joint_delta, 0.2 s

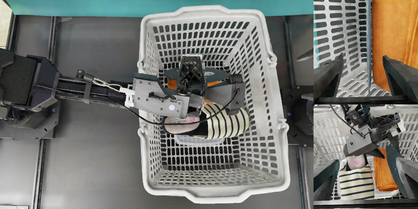R joints -7 -64 39 9 47 -8, 0 -251 391, 0 93 -36, 100 0 0, 63. L joints -6 29 -22 36 74 -11, 67 -75 186, 55 -23 -81, -83 -4 -55, 44. Camera -157 0 799, 24 5 -97, 3 -100 -4

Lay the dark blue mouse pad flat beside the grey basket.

L505508510501497493499
